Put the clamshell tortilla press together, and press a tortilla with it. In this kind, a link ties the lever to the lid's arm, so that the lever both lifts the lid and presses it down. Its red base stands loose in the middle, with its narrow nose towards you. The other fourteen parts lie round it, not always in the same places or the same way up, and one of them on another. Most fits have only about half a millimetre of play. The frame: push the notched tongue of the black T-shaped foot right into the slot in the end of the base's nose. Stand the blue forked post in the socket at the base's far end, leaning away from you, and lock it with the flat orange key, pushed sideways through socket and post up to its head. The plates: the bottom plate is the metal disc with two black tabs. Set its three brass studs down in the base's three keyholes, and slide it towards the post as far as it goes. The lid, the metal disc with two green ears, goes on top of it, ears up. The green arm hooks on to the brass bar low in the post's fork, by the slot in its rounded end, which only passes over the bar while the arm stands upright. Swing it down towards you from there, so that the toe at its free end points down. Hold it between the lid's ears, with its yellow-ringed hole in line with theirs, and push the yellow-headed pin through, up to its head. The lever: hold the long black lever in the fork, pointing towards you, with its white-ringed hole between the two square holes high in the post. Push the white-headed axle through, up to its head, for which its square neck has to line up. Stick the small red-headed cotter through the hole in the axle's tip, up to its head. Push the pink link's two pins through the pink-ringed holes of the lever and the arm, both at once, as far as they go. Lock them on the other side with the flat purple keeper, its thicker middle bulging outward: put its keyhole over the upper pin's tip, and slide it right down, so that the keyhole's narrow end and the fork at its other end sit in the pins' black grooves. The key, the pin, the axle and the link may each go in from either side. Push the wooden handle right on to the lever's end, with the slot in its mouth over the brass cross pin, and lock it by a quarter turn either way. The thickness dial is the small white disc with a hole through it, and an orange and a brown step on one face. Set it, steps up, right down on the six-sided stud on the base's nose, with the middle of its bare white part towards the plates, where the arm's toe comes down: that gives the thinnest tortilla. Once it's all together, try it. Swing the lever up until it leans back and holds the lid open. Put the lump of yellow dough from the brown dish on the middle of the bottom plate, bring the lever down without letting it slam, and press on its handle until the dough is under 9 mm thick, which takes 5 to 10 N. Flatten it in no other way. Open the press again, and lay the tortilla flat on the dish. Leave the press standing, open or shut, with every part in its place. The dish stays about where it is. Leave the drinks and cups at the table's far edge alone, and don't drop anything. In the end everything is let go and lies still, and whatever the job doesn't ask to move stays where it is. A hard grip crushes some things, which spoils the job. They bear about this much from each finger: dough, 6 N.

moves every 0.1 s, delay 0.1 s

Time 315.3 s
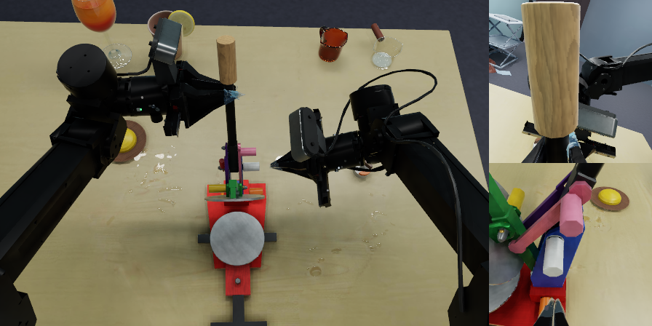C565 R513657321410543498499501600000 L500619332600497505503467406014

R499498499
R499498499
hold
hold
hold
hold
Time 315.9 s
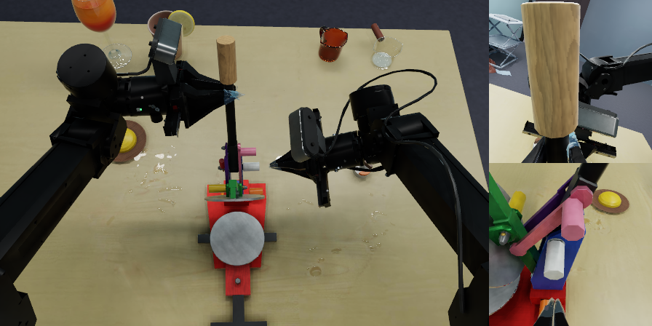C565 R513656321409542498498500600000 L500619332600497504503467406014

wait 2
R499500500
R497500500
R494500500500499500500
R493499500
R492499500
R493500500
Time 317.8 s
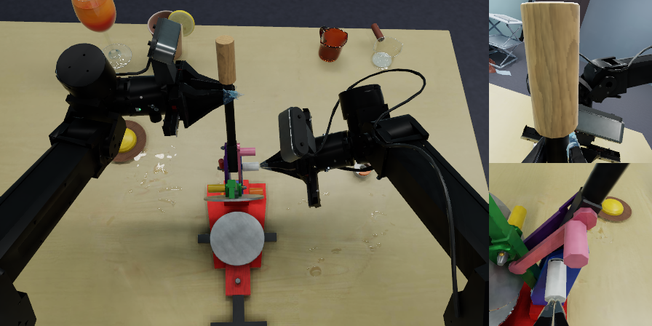C565 R509655320409541498497500600000 L499619332600497504503467406014

R498501500
R498501500
hold
R500500500
hold
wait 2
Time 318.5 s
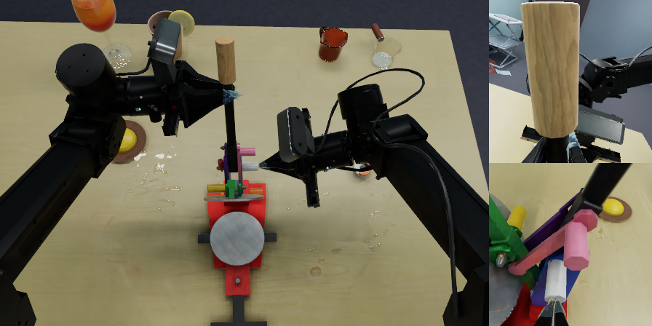C565 R508655320409542498497500600000 L499619333600497504503467406014

hold
R503500500 L501500500500499499522
R506501500 L501500500500499499522
R510506500 L497499500500500500518
R514511500 L494493499
R516524499 L486493499
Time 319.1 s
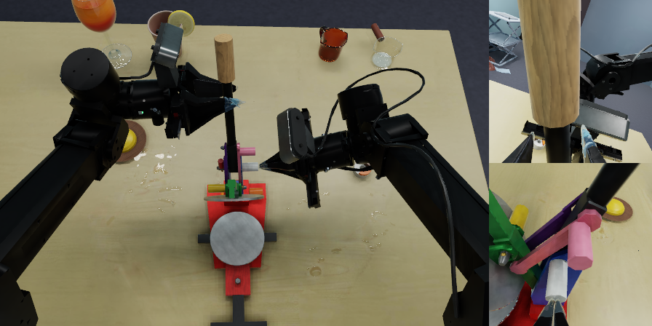C565 R509656320409542497496499600000 L500622333600497505503465406033

R516534498 L479492499
R513539499 L475492498
R510539500500500501500 L475490497502499499500
R508529501 L482491496
R509530500 L487492497501494499535
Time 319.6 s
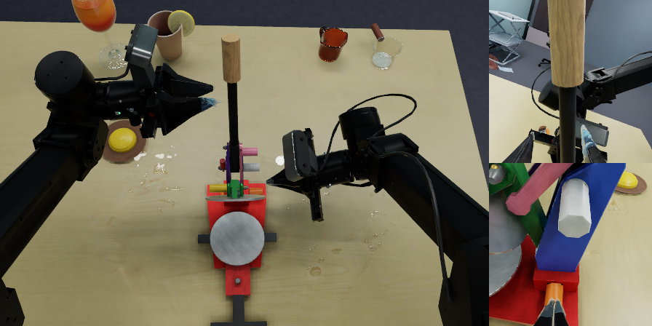C565 R512671318410543496496500600000 L490622333600497506505464407033

R509533500 L489494498500490499535
R509524500 L492492500501491499523
R508510501 L493495503500487498506
R507500503 L493499503498482498500
R507499502 L492502503498478499500
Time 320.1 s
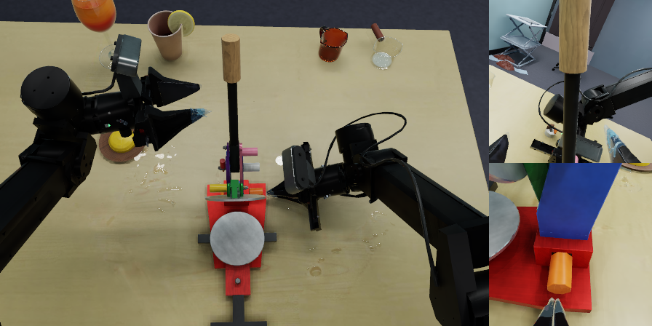C565 R513681317410543496495500600000 L486624332598497520517460410068

R507499502 L490502504500478501500
R507499502 L487506505499478502500
R505500501 L485511506498478503500
R503500500 L483514506498478504500
L481515507498479505500
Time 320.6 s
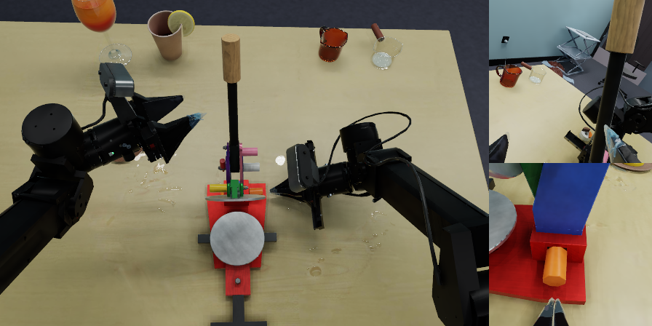C565 R514681318409542497496500600000 L481632334585504552548456424068

L478517508498479506500
L476519508498479507500
L475521508498480508500
L474522508498480509500
L483511505499487506500
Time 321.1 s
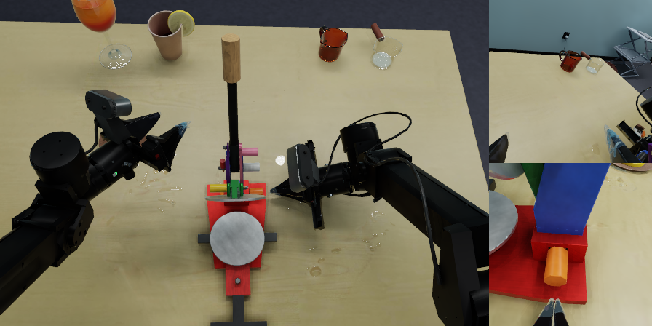C565 R514681318409542496496500600000 L471645336564519575574459447068

L482511505499488506500
L479514506499487507500
L482511505500488506500
L480514505499488507500
L477518505498487509500
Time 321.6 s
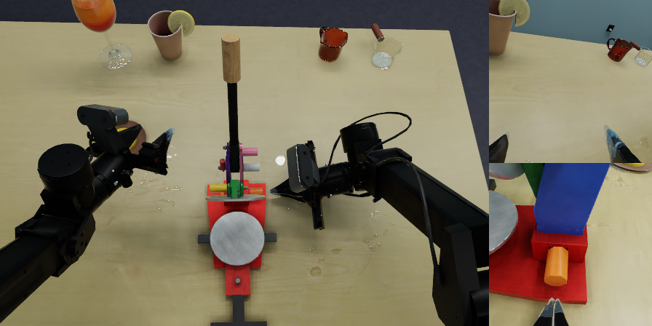C565 R514681318409542496496500600000 L462655337545530584587466465068

L480516504498489508500
L478518504498489508500
L476520505498488509500
L479516504498489508500
L477516503498489509500
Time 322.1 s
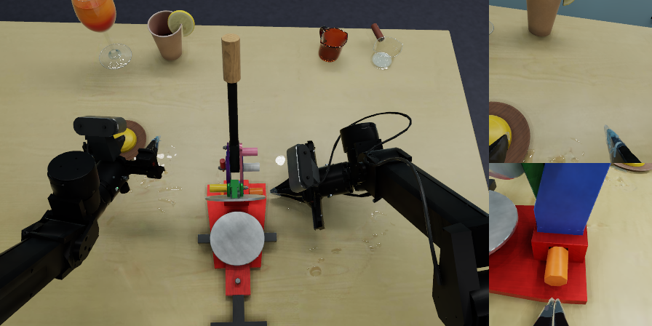C565 R514681318409542496496500600000 L453665338526541587596478482068

L478514503498490509500
L478516502498490509500
L485508501499493505500
L487504502500494504500
L488503502500495504500
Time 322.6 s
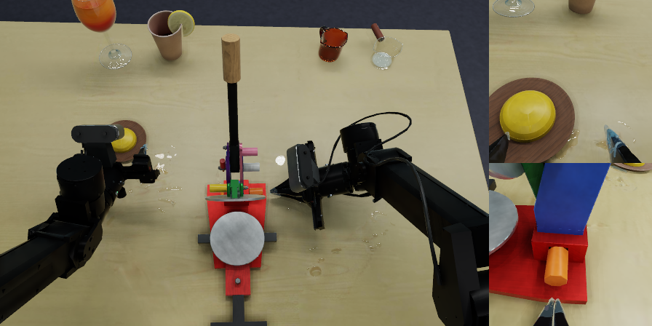C565 R514681318409542496496500600000 L445673338509549587599490495068

L487505501500495504500
L488503502500495503500
L490501502501495503500
L492500502501496502500
L492499502501496502500
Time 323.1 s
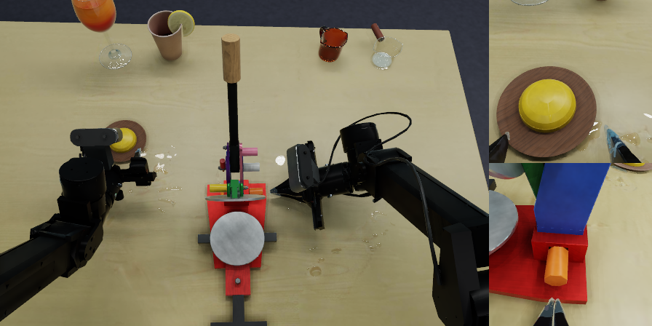C565 R514681318409542496496500600000 L441677337502552586600497500068

L493500502501497502500
L493500502501497502500
L495497502
L497495503
L498495503
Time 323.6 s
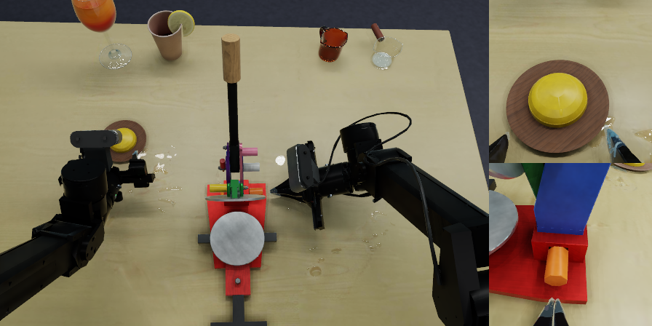C565 R514681318409542496496500600000 L439679337498553585600500502068

L498494503
L498494503
L498494503
L499495502
L500496502
L500497501
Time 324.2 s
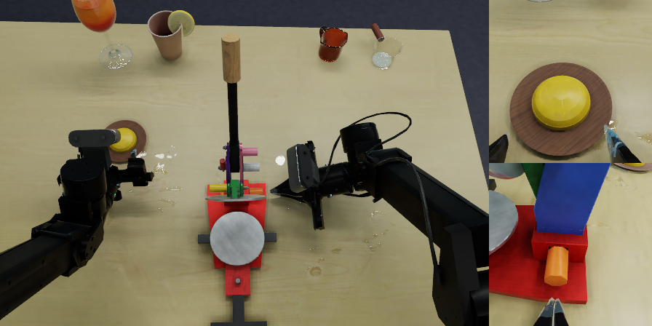C565 R514681318409542496496500600000 L438678337497552585600500503068

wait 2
R497500500
R494500499
R494500500
R493500500
R493499502
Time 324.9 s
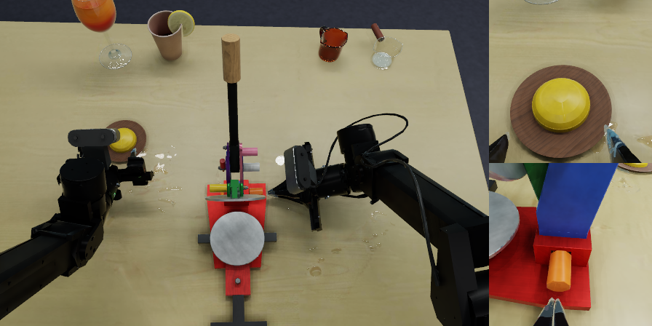C565 R513681317409541496496500600000 L438678338497552586600500504068

R495499501
R495499501
R495499501
R495499502
R497498502
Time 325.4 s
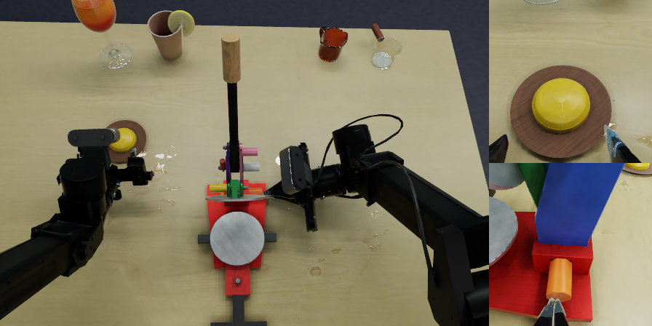C565 R511681317409541496496501600000 L438678338497552586600500504068

R497498501
R497499501
R497499501
R497498501
R497498501
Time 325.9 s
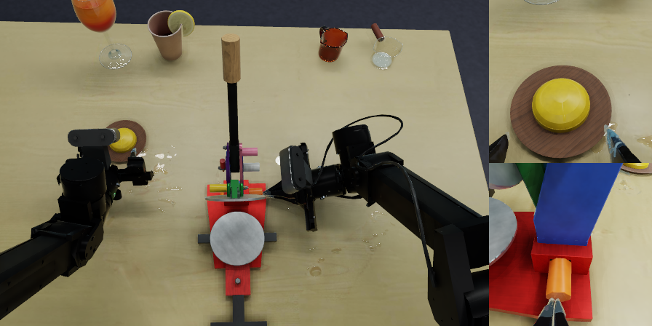C565 R511682317409541496496501600000 L438678338497552586600500504068

R497498501
R500500500500500500500
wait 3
R503499500
R507499501501500500500
R518495503501502497500
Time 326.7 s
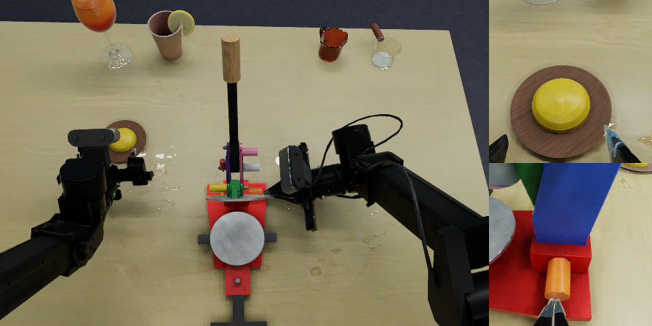C565 R511682317409542496496501600000 L438678338497552586600500504068

R529492505500504495500
R539488508500507491540
R543488509500508488540
R537490506500506488540
R537491506499506488524
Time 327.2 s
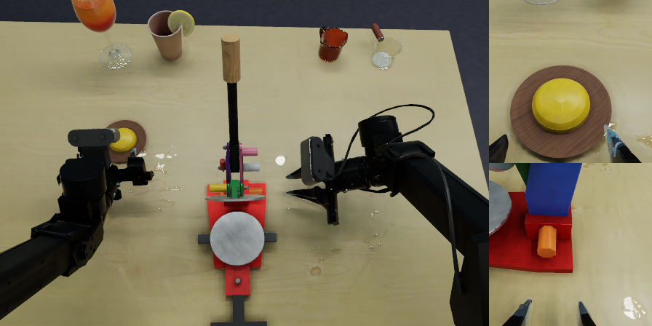C565 R523677321414551503503499600036 L438678338497552586600500504068

R539492506498507487511
R540492506498507487500
R542493506497507487500
R543496505497506486500
R540497504497506487500
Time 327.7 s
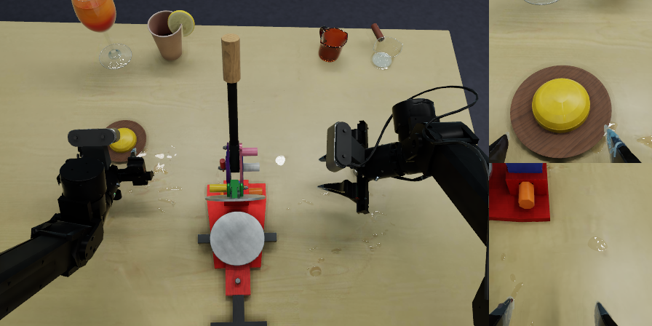C565 R539672325425566510512498599053 L438678338497552586600500504068

R541500504496506487500
R542501505496506487500
R540503504495505488500
R528507500495503491500
R523507498495502493500
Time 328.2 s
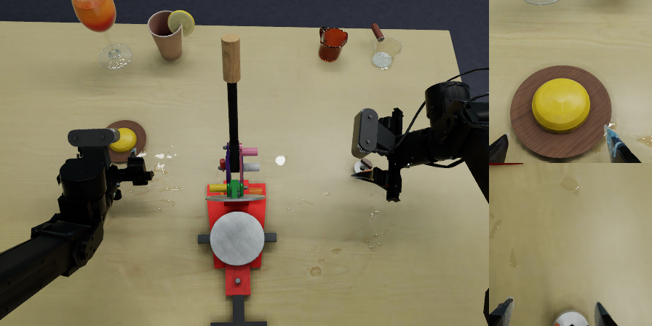C565 R554671329439578515520497598053 L438678338497552586600500504068

R521506499496502493500
R522506500496503494500
R521506500496503494500
R518505499497502495500
R516505498497502496500
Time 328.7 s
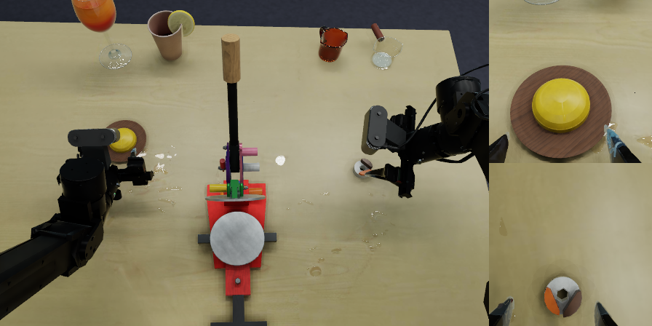C565 R561672331446583514522498598053 L438678338497552586600500504068

R515505498497501496500
R514505498497501496500
R515505498497502496500
R513504498497502497500
R510504497497501498500
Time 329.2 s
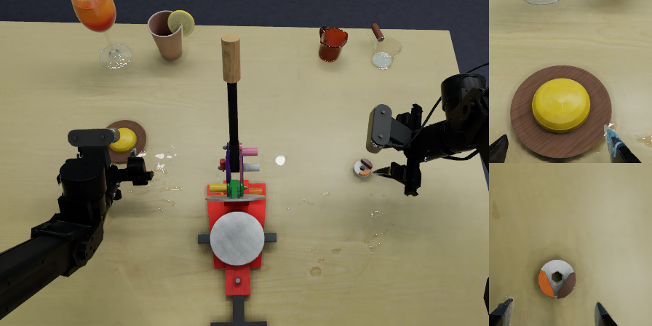C565 R564672331450586514523497597053 L438678338497552586600500504068

R508504496497501499500
R507504496
R507504497
R506503497
R506503497
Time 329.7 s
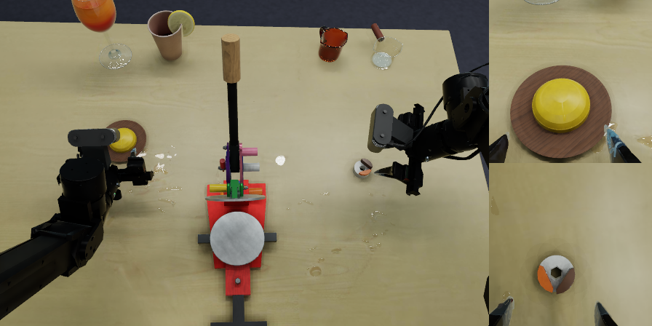C565 R565672331451586513523498597053 L438678338497552586600500504068

R505503498
R503502499
hold
hold
hold
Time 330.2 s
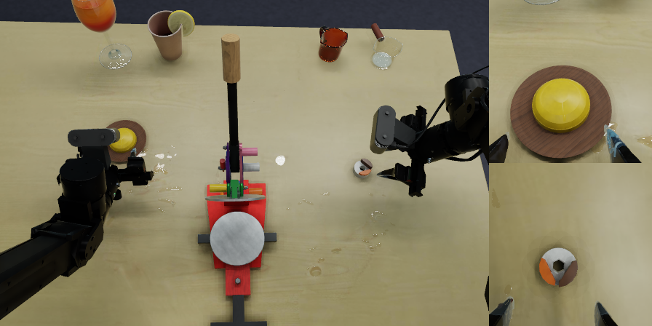C565 R567673331452587512524500597053 L438678338497552586600500504068

R496510502
R492517503
R492518503
R491515503
R493512504
R493512503
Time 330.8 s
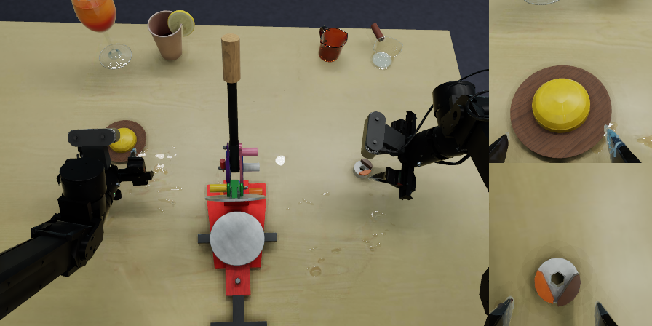C565 R564679331452587512523499597053 L438678338497552586600500504068

R495510502
R495508502
R496507502
R495508501
R495508501
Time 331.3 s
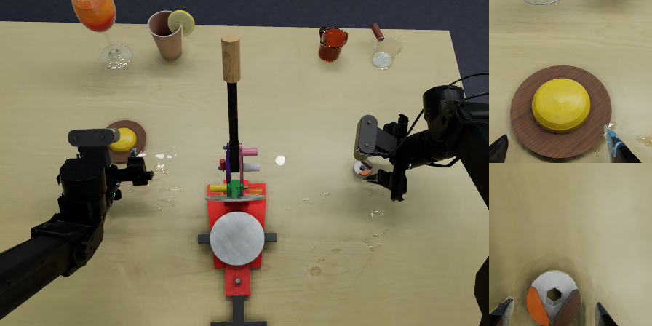C565 R562683332452587512523499597053 L438678338497552586600500504068

R496507501
R497505501
R498503501
R499502500
hold
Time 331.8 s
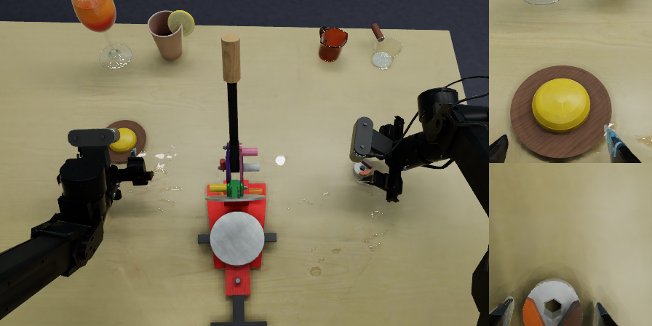C565 R561685332452587512523499597053 L438678338497552586600500504068

hold
R499501500500501500460
R499500500500501500460
R500500501500500499460
R500500501501500499467
R500500501501500499467
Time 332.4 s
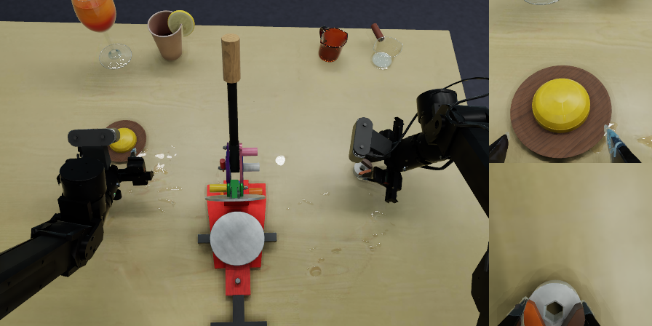C565 R561685332452587512524500597034 L438678338497552586600500504068

R500500501501500500467
hold
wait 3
R500495500 L503500500499492500500
R500490500 L506500501499485499500
R501482496499500499490 L507501501499480499500
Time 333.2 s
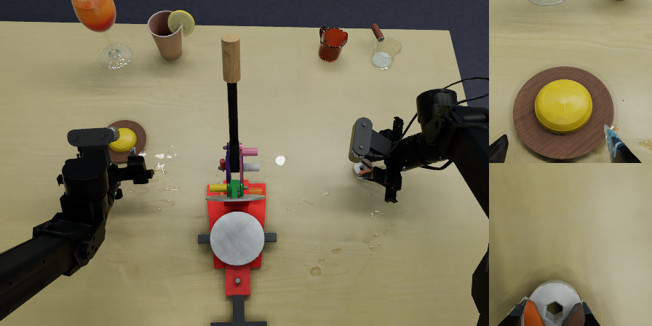C565 R561685332452587513524499597034 L439677338492551586600500509068

R502474492498501500490 L506505499499479500500
R503475478496504499490 L500507498498485501500
R505481466494507498490 L497506497498492501500
R504489474495506498490 L496505498499497500500
R500494475495507497490 L497504499
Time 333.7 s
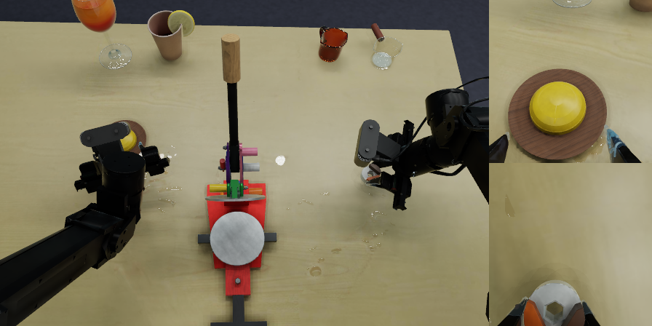C565 R562677325456589511528502596034 L442676338475551583596500529068

R498497468494510496490 L498504499
R497496466493511496490 L498504499
R493494469494512495490 L499504499
R490496467494514494490 L499502499
R490496472495512495490
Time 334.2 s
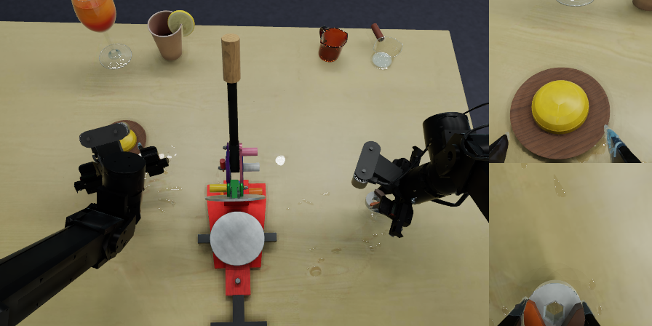C565 R562676310466594509542506590034 L441677338475551582596500530068

R488496473497514495490
R485497471497516494490
R487496476498514496490
R484496478499515496490
R482497475500518495490
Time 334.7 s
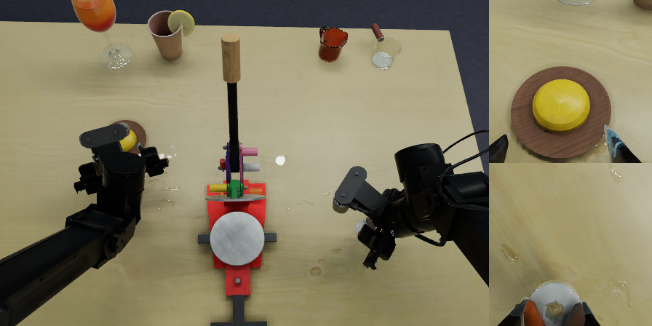C565 R556675297478597511559504580034 L441677338475551582595500530068

R483497480500514497490
R482497482501515497490
R479497480502518496490
R480496483502514498490
R480497486503516499490
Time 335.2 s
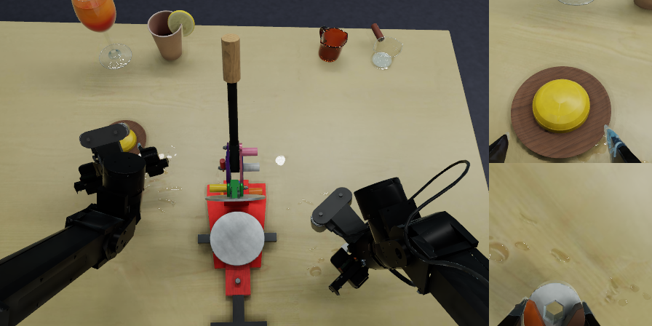C565 R547674286488598517575498566034 L441677338475551582595500530068

R476497485505518498490
R478497486504514499490
R477497489505516501490
R474497490506518501490
R476497491505514501490
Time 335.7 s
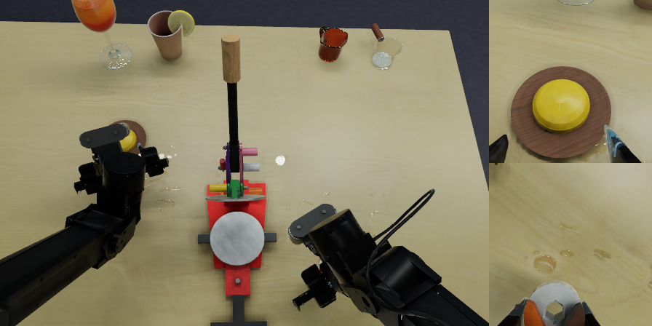C565 R536673279495596526587492548034 L441677338475551582595500530068

R476497493506515502490
R472497494507517502490
R473497495506514503490
R473496499507514504490
R469496500509515504490
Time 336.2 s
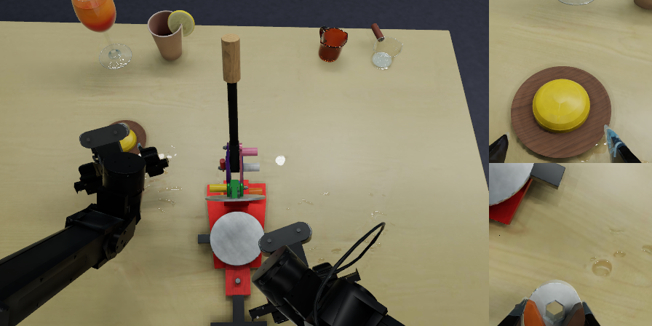C565 R523673274497593536595491530034 L441677338475551582595500530068

R470496500508513504490
R470496504507513505490
R471496508507512505490
R471497507507510504490
R482498506505508503490
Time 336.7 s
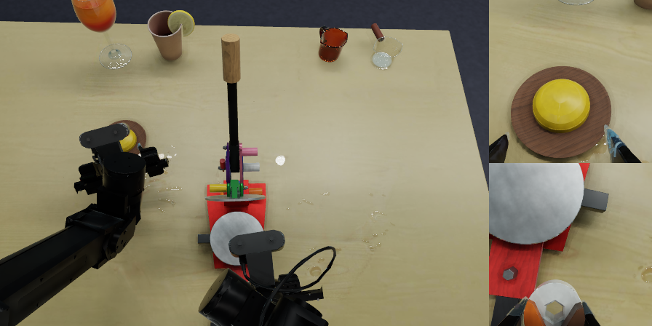C565 R508672274498589546599496513034 L441677338475551582595500530068

R487500507504506502490
R489501507503505501490
R488502507503504501490
R490501506503504501490
R494500505502503501490
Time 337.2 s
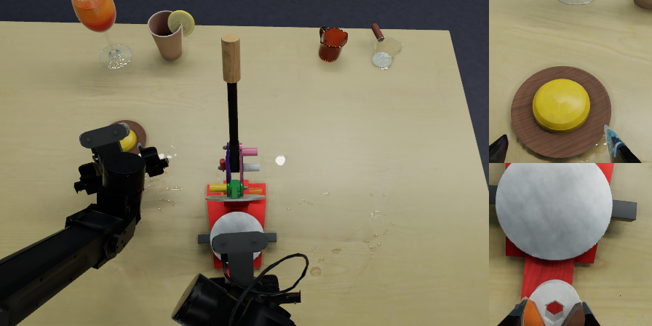C565 R501673276498587550600499506034 L441677338475551582595500530068

R497501504
R499504504
R500506504
R501508503
R501507502
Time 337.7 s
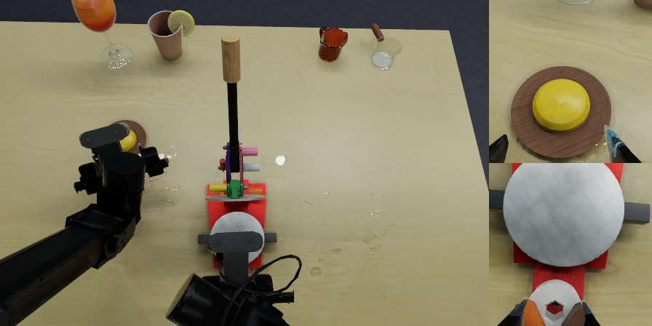C565 R499675277497586551600501504034 L441677338475551582595500530068

R501504502
R501501502
R502500502
R502500502
R502500502
R502500502
R502500501
hold
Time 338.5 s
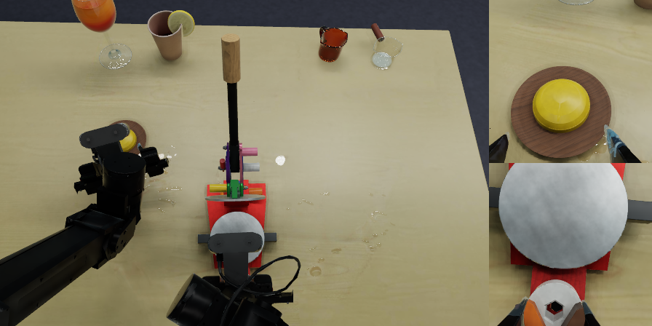C565 R499676277498586551600501504034 L441677338475551582595500530068

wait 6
R500501499
R500502498
R500503498
R500505498
R499507499
